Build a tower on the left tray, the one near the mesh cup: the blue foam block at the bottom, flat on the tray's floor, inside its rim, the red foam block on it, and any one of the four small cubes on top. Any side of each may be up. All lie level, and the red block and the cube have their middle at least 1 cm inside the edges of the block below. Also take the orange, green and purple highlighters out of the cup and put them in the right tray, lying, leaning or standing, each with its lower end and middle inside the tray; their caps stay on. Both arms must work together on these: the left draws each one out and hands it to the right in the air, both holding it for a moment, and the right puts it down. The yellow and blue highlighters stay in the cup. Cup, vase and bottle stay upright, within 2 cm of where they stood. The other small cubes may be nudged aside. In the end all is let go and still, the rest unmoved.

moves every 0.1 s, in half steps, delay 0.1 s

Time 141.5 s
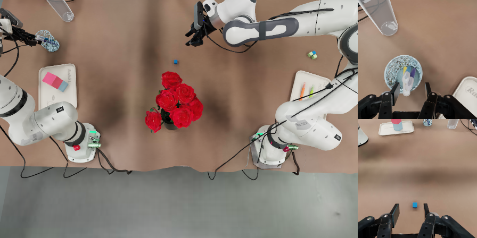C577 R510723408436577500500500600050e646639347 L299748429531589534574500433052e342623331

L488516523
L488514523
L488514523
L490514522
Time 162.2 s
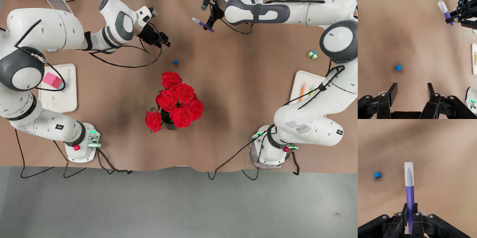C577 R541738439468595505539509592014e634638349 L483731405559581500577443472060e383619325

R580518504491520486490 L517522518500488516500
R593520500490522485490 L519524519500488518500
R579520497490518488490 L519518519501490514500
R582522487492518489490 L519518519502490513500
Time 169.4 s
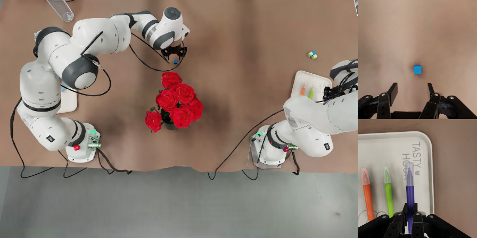C577 R709767341501600501593500462013e644613300 L493761404500600500600500497060e411640335

R503548504499494502490
R503548504499492502490
R503542504499492502490
R503542504499492502490
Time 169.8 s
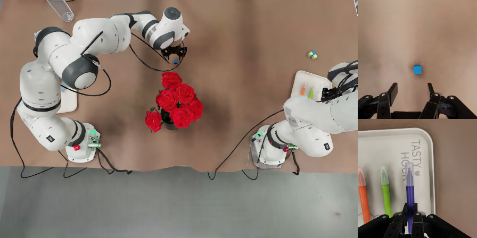C577 R709770341501600501593500462013e647614301 L493761404500600500600500497060e411640335

R503544504498494504490
R503546504496494503490
R502542505499494502490
R502538508499494502490
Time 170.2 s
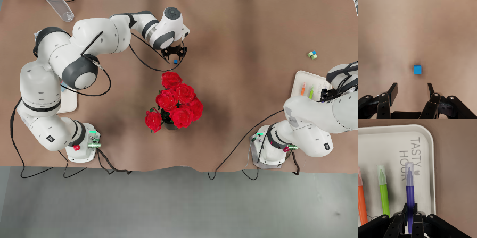C577 R709772341501600500593499462013e650615302 L493761404500600500600500497060e411640335

R501534507499492502490
R501530507499492502490
R501528507499492502490
R501526507499492502490
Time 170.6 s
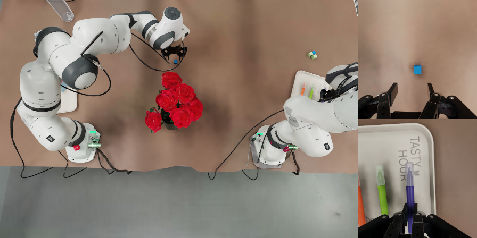C577 R709773341501600500593499463013e652616302 L493761404500600500600500497060e411640335

R499526506499494502490
R499520506
R498514504
R498504504
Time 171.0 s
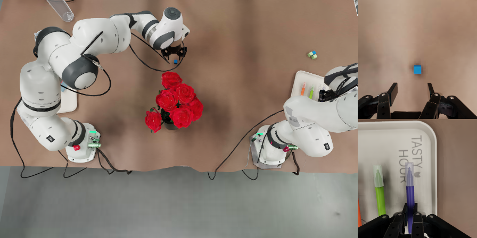C577 R709777342500600500594500465013e655617303 L494761403500600500600500497060e411640335

hold
R499494502
R498494499
R499494497
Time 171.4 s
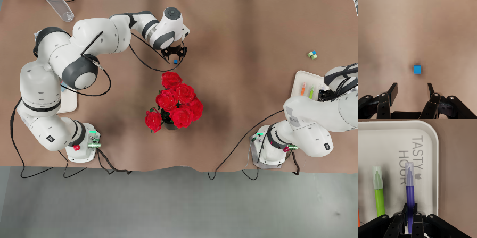C577 R709777342500600500594500465013e656617304 L494761403500600500600500497060e411640335

R499494497
R499494497
R499494497
R499494497
R497494496
R497496496
R496498495
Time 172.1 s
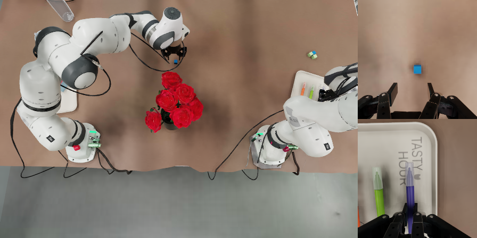C577 R710776342501600500594500465013e655617303 L493761403500600500600500497060e411640335

R493500496
R493500496
R495500497
R496500498
